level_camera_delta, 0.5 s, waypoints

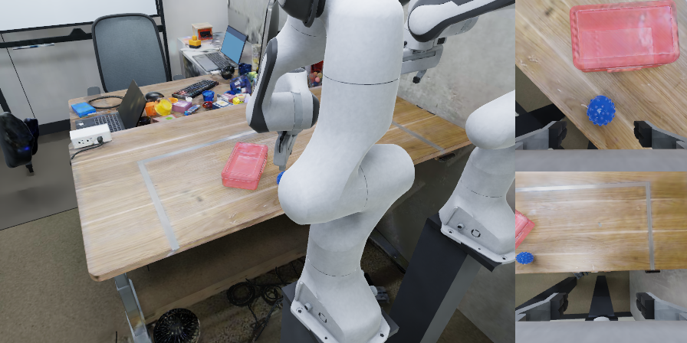R 452 413 1020, 0 100 1, 89 0 45, 78. L 88 611 897, -1 100 1, 28 -1 96, 77. Camera 727, 0 59 80, 100 0 0

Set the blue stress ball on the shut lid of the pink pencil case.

L503523504499500500501
